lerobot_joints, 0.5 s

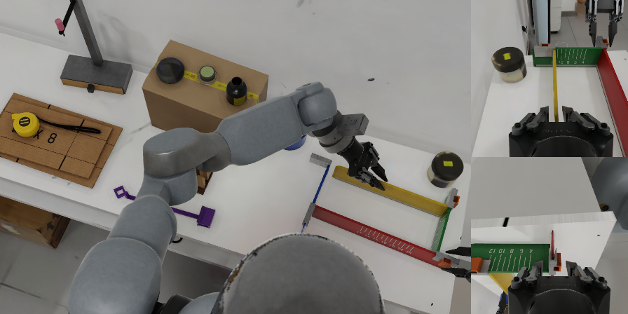R joints 0 25 -79 71 -136 -24 54, 417 -307 60, 4 71 -70, -100 5 -1, 40. L joints 13 -77 41 -46 -20 10 56, 553 -126 59, -4 -71 -71, -100 5 0, 24. Camera -80 18 1300, 42 15 -90, 34 -94 0
{"right_j1.pos": 0.1, "right_j2.pos": 25.4, "right_j3.pos": -78.6, "right_j4.pos": 70.8, "right_j5.pos": -136.1, "right_j6.pos": -23.5, "right_j7.pos": 54.0, "right_grip.pos": 39, "left_j1.pos": 12.7, "left_j2.pos": -76.9, "left_j3.pos": 41.1, "left_j4.pos": -46.2, "left_j5.pos": -20.3, "left_j6.pos": 10.2, "left_j7.pos": 56.4, "left_grip.pos": 23}

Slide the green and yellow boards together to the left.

{"right_j1.pos": -0.2, "right_j2.pos": 25.6, "right_j3.pos": -78.6, "right_j4.pos": 71.1, "right_j5.pos": -136.1, "right_j6.pos": -23.1, "right_j7.pos": 53.2, "right_grip.pos": 0, "left_j1.pos": 13.0, "left_j2.pos": -77.5, "left_j3.pos": 41.1, "left_j4.pos": -45.3, "left_j5.pos": -20.2, "left_j6.pos": 9.9, "left_j7.pos": 55.9, "left_grip.pos": 0}
